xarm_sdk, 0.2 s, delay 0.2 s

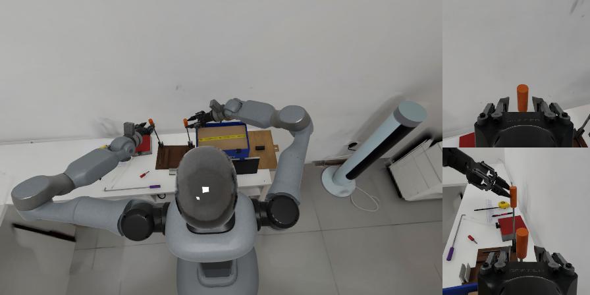R 581 128 262, 13 84 -53, 99 -15 0, 43. L 578 332 278, 82 -16 -55, -20 -98 -1, 43. Camera -182 -24 1323, 49 -2 -87, -4 -100 0
right.set_servo_cartesian([581.4, 127.7, 261.9, -179.9, -57.9, 81.0])
right.set_gripper_position(357)
left.set_servo_cartesian([578.2, 331.8, 278.3, -178.5, -56.7, -12.6])
left.set_gripper_position(360)

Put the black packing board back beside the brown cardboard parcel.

right.set_servo_cartesian([570.6, 71.2, 294.1, -179.8, -55.6, 81.5])
right.set_gripper_position(368)
left.set_servo_cartesian([554.0, 334.3, 289.3, -179.0, -56.4, -13.3])
left.set_gripper_position(368)
